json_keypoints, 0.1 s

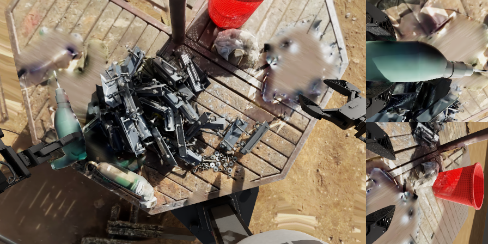R 371 -339 191, 77 23 -60, 28 -96 0, 92. L 407 500 93, 30 -41 -86, 7 -89 44, 83. Camera 343 116 752, 3 -4 -100, -24 -97 3
{"right": {"points": [278.7, -365.7, 262.7, 355.1, -284.6, 191.1, 386.8, -392.5, 191.0]}, "left": {"points": [370.6, 548.2, 196.3, 410.4, 453.4, 115.6, 403.0, 545.6, 69.7]}}

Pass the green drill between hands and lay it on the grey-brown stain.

{"left": {"points": [359.1, 547.4, 214.7, 410.5, 464.4, 138.4, 403.0, 514.8, 103.5]}}
